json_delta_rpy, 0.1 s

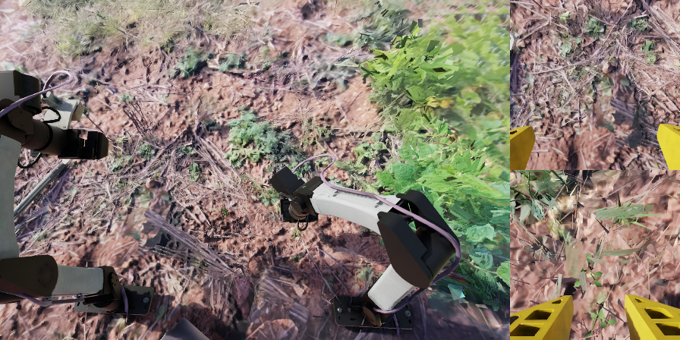R 260 -149 75, 29 -2 -96, 7 -100 5, 39. L 278 392 346, 47 1 -88, 2 -100 -1, 94. Camera -122 -43 880, 56 3 -83, 5 -100 0

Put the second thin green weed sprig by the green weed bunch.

{"right": {"position": {"x": -0.3, "y": -0.6, "z": -8.8}}}
